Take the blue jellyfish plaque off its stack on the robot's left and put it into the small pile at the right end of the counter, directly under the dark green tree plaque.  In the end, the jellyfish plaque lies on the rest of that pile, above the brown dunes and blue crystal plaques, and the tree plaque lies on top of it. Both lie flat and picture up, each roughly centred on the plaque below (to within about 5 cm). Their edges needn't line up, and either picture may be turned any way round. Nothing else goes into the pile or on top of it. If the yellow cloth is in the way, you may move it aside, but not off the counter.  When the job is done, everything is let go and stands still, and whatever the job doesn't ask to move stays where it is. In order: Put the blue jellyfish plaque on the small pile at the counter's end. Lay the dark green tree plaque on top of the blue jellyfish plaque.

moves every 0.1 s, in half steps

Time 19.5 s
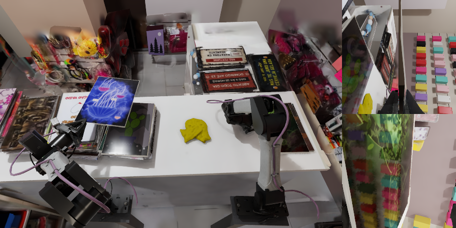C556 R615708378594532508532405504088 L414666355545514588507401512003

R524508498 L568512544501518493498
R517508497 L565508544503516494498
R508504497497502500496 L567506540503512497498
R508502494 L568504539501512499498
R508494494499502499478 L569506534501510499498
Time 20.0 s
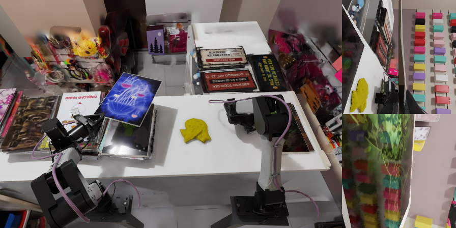C556 R617709378594534508533406503080 L431667363561512579506401510003

R508486494499502499480 L569508532499508499498
R508476494498502496467 L570512527499506499498
R510466495498502496477 L572514523499506499498
R510458495500500494464 L571516517499506499498
R508454497500500494476 L570516516500504500498
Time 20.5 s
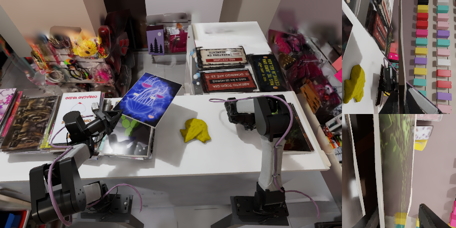C556 R617708378593535507535406503032 L447668366570512570507401510003

R508454497498500493468 L571514512501502499498
R510458495496500493479 L572514507503502500498
R510454495496502493493 L571514503501500499498
R507450496494500495500 L571512500503500500498
R515430484494496492500 L561510502504498498498
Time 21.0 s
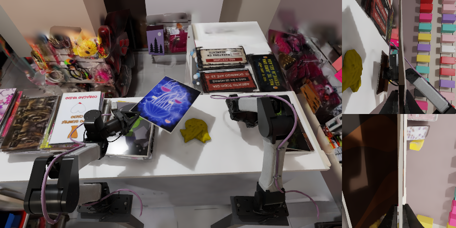C556 R617702378593535508535406501003 L465670366578514562509401511003

R522414471495492487500 L552510502504496498498
R527408465497492486497 L541508503504494498498
R534404466499490483497 L541504503504494498498
R537404469501490482497 L547504503504496498498
R534412469501490479497 L544504503504496498498
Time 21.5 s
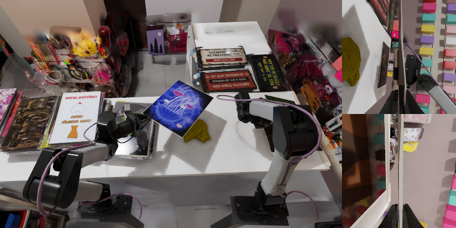C556 R621688370592536513535407505003 L479674364581515556511401511003

R536408470502492477497 L548502504506496497498
R537406469502492477497 L551496507508496497498
R536416473502496477497 L543490510510494495498
R537412469505496477497 L546486513511494494498
R538412468505496477497 L550478517514494494498
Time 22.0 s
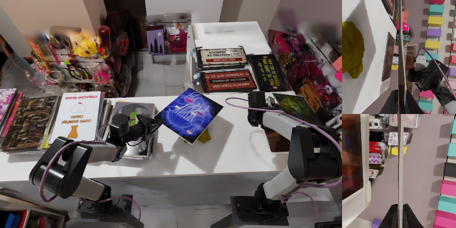C556 R626676363593531521530405509003 L490679361584519551513402514003

R534422466503498479497 L546474518514494494498
R536414468506498481497 L547474517514494491498
R534414466507498484497 L547476517514492491498
R535420462505498486497 L547480517511494491498
R538418459505496486497 L550480514511494491498
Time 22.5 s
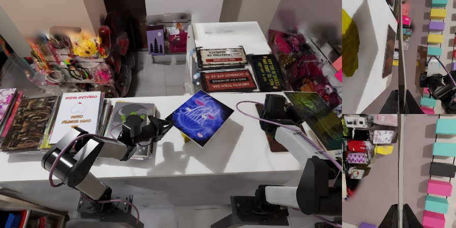C556 R632664355594525525524403509003 L501680360586519548515402513003

R538420459505494486497 L550476517512494490498
R534424461505494488497 L550476517512494490498
R523440478507496490497 L559478516511494491498
R511462497507498493497 L568480515511494491498
R504482507504498496497 L577482514510494490498
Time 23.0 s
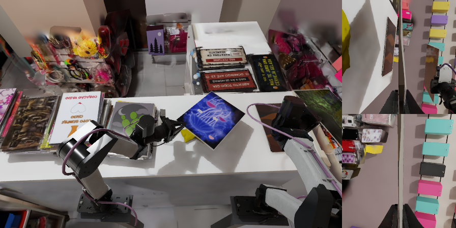C556 R637653348593521529519402510003 L515682359588519544516402511003

R504486504506500497497 L578486513510494490498
R506486503507502496497 L577488514510494490498
R506486500508504497497 L577488517510492490498
R506486500508506497497 L578486518508492488498
R506488500508504497497 L578486518508492488498
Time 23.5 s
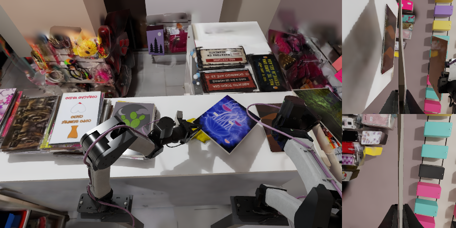C556 R637653349593521530518402510003 L533685359589519540517402509003

R504490498506504497497 L577488517507492490498
R503492497504504498497 L578492516505492491498
R501498496 L578498516503490494498
R500500497 L578504516501490496498
L577508514500490497498
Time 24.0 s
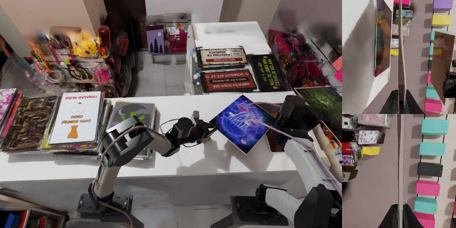C556 R638652349594519529517402507003 L551686359591518539516402507003

L576510516500490497498
L577512517500490497498
L578512516500490497498
L578512516499490499498
L578512516499490499498
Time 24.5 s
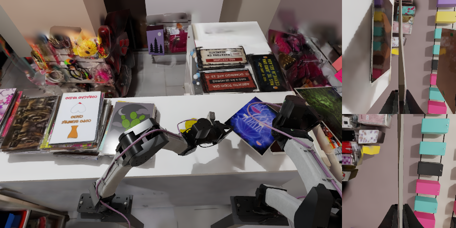C556 R638652349594519529518402507003 L568689359591519538518402507003

L578512516499490499498
L578514516499490499498
L578516516499490499498
L578516516499490499498
L578516516499490499498
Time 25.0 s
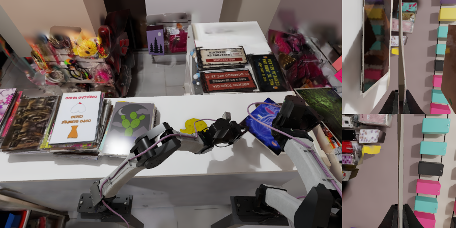C556 R638652349594519528518402507003 L586692360591520537519402507003

L577516514497488500498
L549514512497488500498
L541514511497488500498
L537514513499490499498
L543510518498490496498
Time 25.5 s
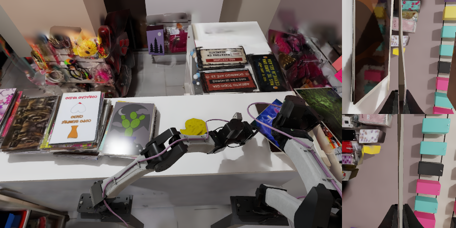C556 R638652349594519528518402507003 L598693361590522537520402508003

L533508514498490496498
L527508509498490496498
L523504508498490496498
L522502509500490494498
L519502509500490494498
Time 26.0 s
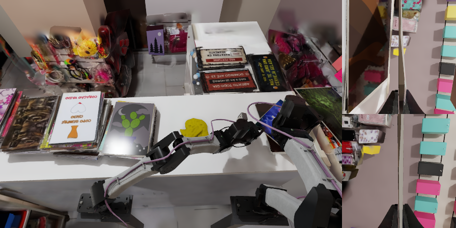C556 R638652349594519528518402507003 L604695361590523537521403508003

L517502511500490494498
L517502511500490494498
L517502511501490496498
L512500508501490496498
L507500507501490493498
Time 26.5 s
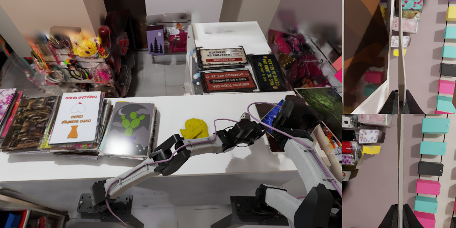C556 R638652349594519528518402507003 L607695362590523537522403509003

L502500507501492493498
L500498508501492493498
L502494510501492493498
L502494510503492491498
L502494510503492491498
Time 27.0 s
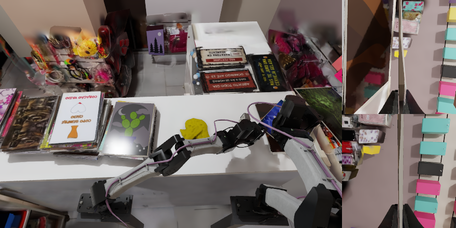C556 R638652349594519528518402507003 L607696362589524539522403509003

L500492506501494493498
L503488503503496494498
L503484500503498494498
L503488500
L501492499
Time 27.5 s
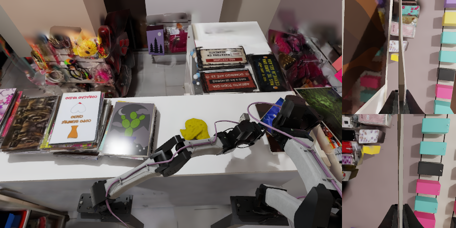C556 R638652349594519528518402507003 L607695363589521541519402509003

hold
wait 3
L500514500
L500528500
L500540500
L500550500
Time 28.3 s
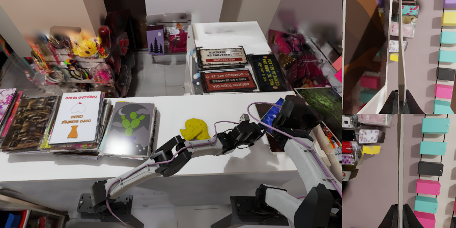C556 R638652349594519528518402507003 L607698363589520541518402509003

L500548500499500501514
L500536500500500500506
L500528500499500504511
L500536500496500510505
L497556500491500522515
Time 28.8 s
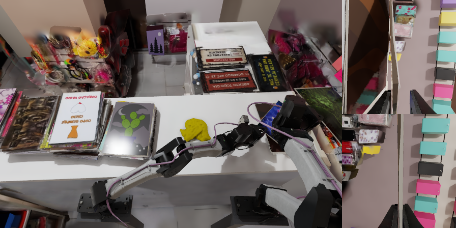C556 R638652349594519528518402507003 L608698363589516542515401507018

L496576499486500530510
L488596495480500542510
L481606491478500547505
L473608488478500550505
L468604487478500547500
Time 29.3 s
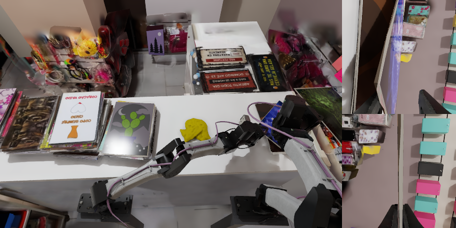C556 R638652349594519528518402507003 L608702363587529541526404513032

L468596487480502542500
L470580486483502536500
L458564480488502527500
L445550476489500523500
L429532467491500519500
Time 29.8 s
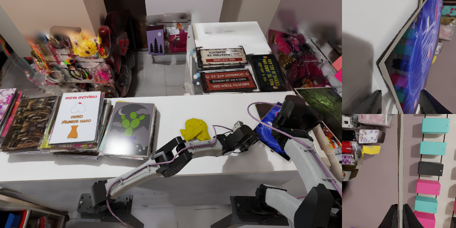C556 R638652349594519528518402507003 L601715360581545538540411519032

L429482467497502506500
L423460474499498504500
L420446486500496500500
L428442495
L421444503499492501528
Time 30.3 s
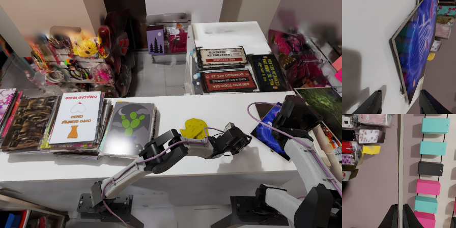C556 R638652349594519528518402507003 L589708355581544538539410519039

L414454504499490504528
L407468509496490507515
L403476513497488509515
L401478512496488507514
L398480509496488510518
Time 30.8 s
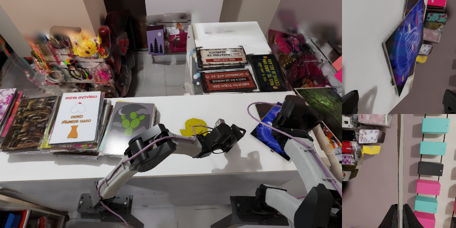C556 R638652349594519528518402507003 L577699355581541542537409520074

L398480506496488510511
R491520516 L398478506496488507511
R480540533500502500497 L397482505496488507506
R470558543500506500497 L396488507495488509500
R468562544503508500497 L397490505495488512500
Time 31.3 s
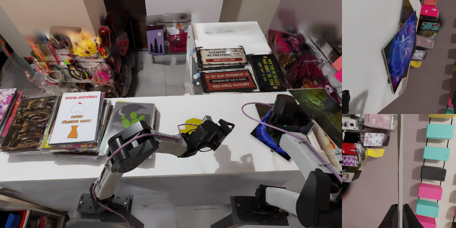C556 R634659355593521529519402512003 L560690355579539547533408521089

R470556535507512501497 L395490504495490512500
R474550531511514500497 L395492501495490512500
R474550531513514498497 L394498500495490512500
R474556528508514497497 L395502498493490513500
R475560524508514497497 L395504495493490513500
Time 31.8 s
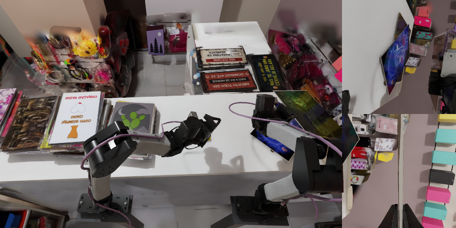C556 R628673365593523527521403510003 L544681356577537553530407522089

R475558524507514496497 L395506495492492514500
R478562518506514497497 L392510492491492516500
R478566515501514496497 L394516491489492517500
R481568509500514494497 L392522487489494517500
R482570505498514493497 L395528484488496519500
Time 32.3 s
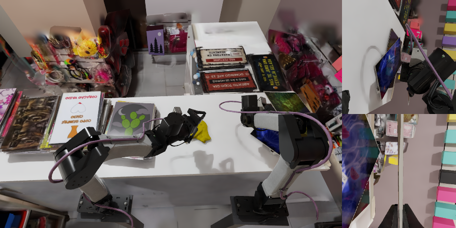C556 R624685373594525525524403507003 L529673358574533559525406522089

R487574496498514493497 L420540483487498520500
R490576490497514492497 L448550482487500520500
R495558482495512490497 L471562478485504522500
R499542477494510489497 L472568480485504522500
R502526474495508487497 L472566480485504522500
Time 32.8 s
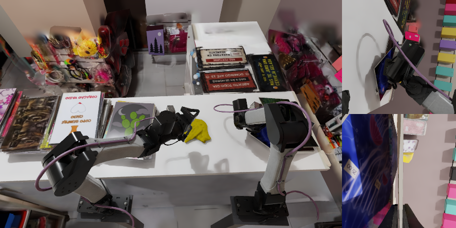C556 R621701376594527520527404504003 L523670358572533560525406522089

R503522476495506487497 L474564481485504522500
R503518476494504486497 L477554484488502519500
R503516476494504486497 L483534489491502513500
R503512473491504486514 L488518495496500507500
R503516470487504488508 L494508497
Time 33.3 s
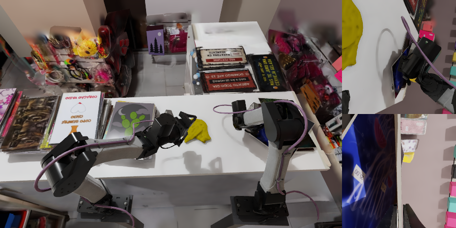C556 R621703377595526520526403500009 L520677356570542557533409527089

R505516469486504492522
R505518472484502496514
R507518471483502503527
R509520473482502511519
R510522474481500518526
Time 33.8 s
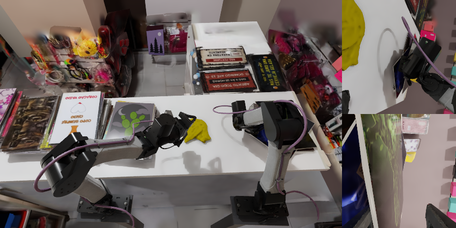C556 R621704376594527520527404502044 L519678356570543557533410527089

R513518477481500523517
R516514477482502525519
R515508478485502525511
R499506477486500517506
R486506471488500510500
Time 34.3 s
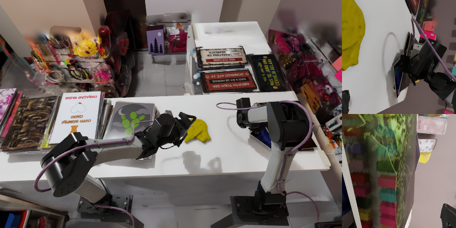C556 R623706377589541519540409505071 L519678356570543557534410527089

R466506466487500505500
R452504463489502503500
R435500464490500502500
R429500459489502500500
R442494448483504498509
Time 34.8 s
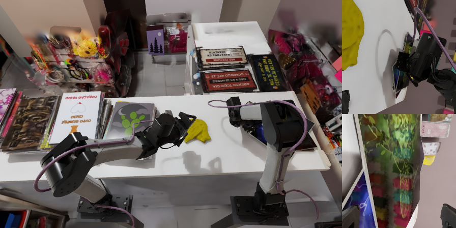C556 R611704378587543522544410502073 L519677356570543557533410527089

R453488442480506495509
R474476440479506494514
R488470442476506494510
R498466446476504494505
R501470455479504494500
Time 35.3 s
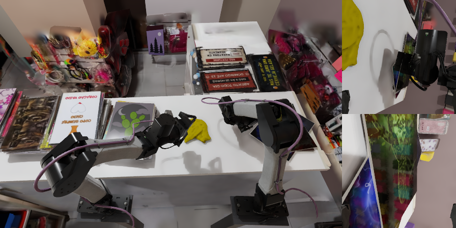C556 R605699375588544520544410502088 L519677356570542557533409527089

R500468459483502495500
R500468462483502495500
R502468463483500495500
R503470465484500496500
R503472465484500496500
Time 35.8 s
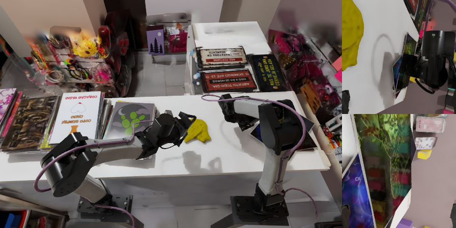C556 R605694374588544519544410503088 L519677356570542557533409527089

R502474466484500496500
R500476467483500495500
R502480469484500496500
R502486469484500496500
R503488467484500496500
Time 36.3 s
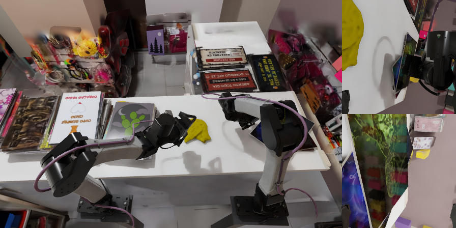C556 R605692374588544518544410503088 L519677356570542557533409527089

R503492467484500496500
R502492469484500496500
R503492470486500495500
R503492470486500495500
R503494473487498496500
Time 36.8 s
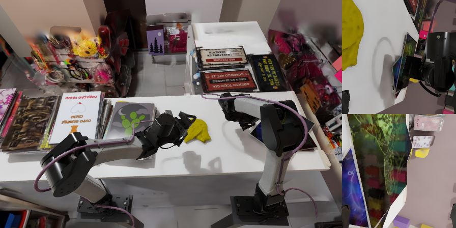C556 R604691373588543518543410504088 L519677356570542557533409527089

R503496476489498498500
R505500480489500498500
R502506486490500496500
R501508493493500499500
R500508497
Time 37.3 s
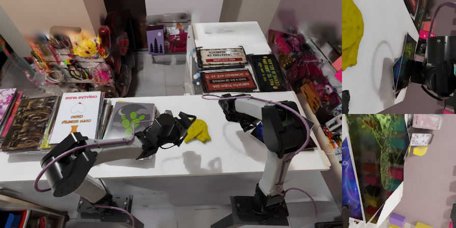C556 R605689370589543516542410508088 L519677356570542557533409527089

R501508499
R500508500
R500508500
R500506500
R500506500
R501506501
R500506503
R500504503
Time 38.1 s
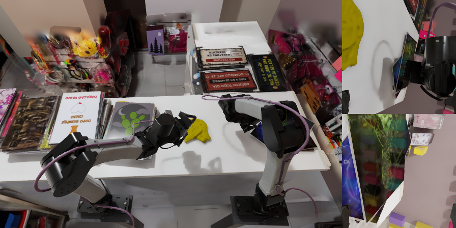C556 R605690370589543516542410509088 L519677356570542557533409527089

hold
hold
hold
hold
hold
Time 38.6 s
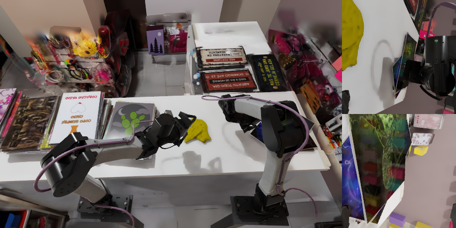C556 R605691370589543516542410509088 L519677356570542557533409527089

hold
hold
hold
hold
hold
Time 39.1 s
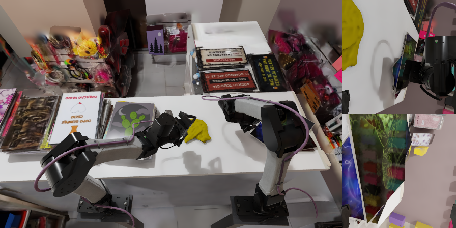C556 R605691370589543516542410509088 L519677356570542557533409527089

hold
hold
hold
hold
hold
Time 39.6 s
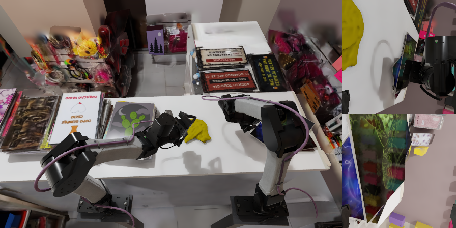C556 R605691370589543516542410509088 L519677356570542557533409527089

done
